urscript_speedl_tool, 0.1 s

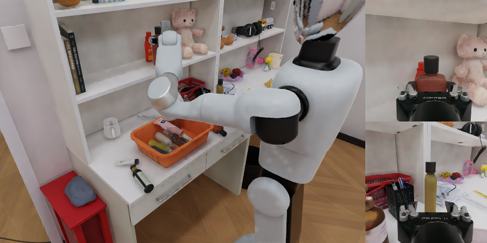R 256 731 1468, -6 17 98, 100 0 6, 66. L -127 333 1362, -26 17 95, 97 0 26, 70. Camera 835, 0 53 85, 100 0 0

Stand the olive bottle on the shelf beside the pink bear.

speedl(in_tool([0.000, 0.000, 0.000, 0.00, 0.00, 0.00]), a=5) # right
rq_move(93) # right
speedl(in_tool([-0.013, 0.006, 0.084, -0.01, -0.01, -0.04]), a=5) # left
rq_move(140) # left
